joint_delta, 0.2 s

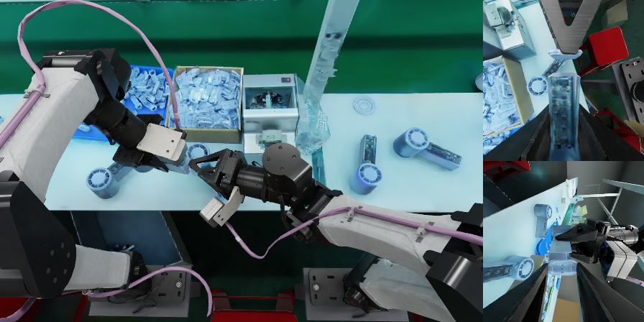R joints 47 79 23 42 -25 -96, 204 92 174, 29 93 -21, 7 20 98, 39. L joints 1 89 70 -81 24 110, 230 166 155, -14 -41 -90, -96 30 1, 30. Camera -5 -1 704, 39 2 -92, 2 -100 -2

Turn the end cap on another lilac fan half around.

R500501501500500500494 L500500500500500500470
